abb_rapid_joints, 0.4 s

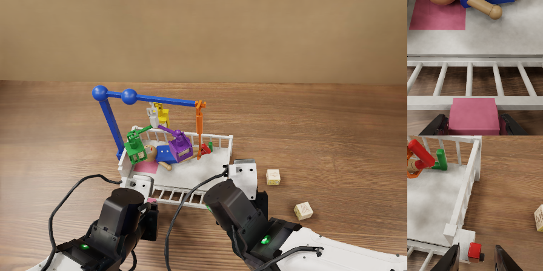R joints 49 87 38 5 35 28, 316 -41 106, 82 6 -57, 8 -100 1, 25. L joints -24 69 17 8 -14 -13, 285 165 62, 74 -8 -67, -10 -99 1, 32. Camera 7 -5 703, 60 6 -80, 5 -100 -4
T_ROB_R: MoveAbsJ [48.7,87.1,38.0,4.9,34.9,28.1], vmax, fine, tool0;
T_ROB_R: g_MoveTo 25.0;
T_ROB_L: MoveAbsJ [-24.3,68.5,16.6,8.4,-13.7,-12.6], vmax, fine, tool0;
T_ROB_L: g_MoveTo 32.4;

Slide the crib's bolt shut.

T_ROB_R: MoveAbsJ [48.6,86.7,37.6,5.2,34.6,28.3], vmax, fine, tool0;
T_ROB_R: g_MoveTo 25.7;
T_ROB_L: MoveAbsJ [-21.2,72.3,29.3,0.1,-11.5,-10.8], vmax, fine, tool0;
T_ROB_L: g_MoveTo 30.3;
